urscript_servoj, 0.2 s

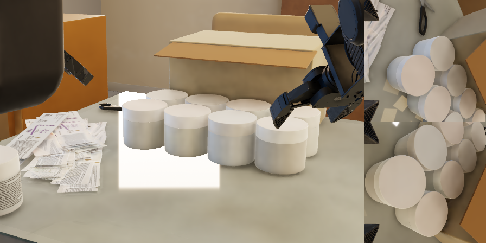R joints -34 -48 39 -97 -43 45 18, 567 -181 106, 51 50 -71, 70 -72 0, 108. L joints -17 55 -15 -112 44 57 -17, 521 277 151, 58 -39 -72, -57 -82 -1, 107. Camera -359 -398 397, 85 43 -30, 45 -89 0
servoj([-0.5887, -0.8453, 0.6892, -1.6940, -0.7479, 0.7821, 0.3118]) # right
rq_move(0) # right
servoj([-0.2948, 0.9544, -0.2677, -1.9520, 0.7648, 1.0014, -0.2962]) # left
rq_move(1) # left

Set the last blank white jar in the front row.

servoj([-0.4813, -0.9927, 0.5646, -1.8568, -0.8951, 0.8446, 0.2167]) # right
rq_move(0) # left
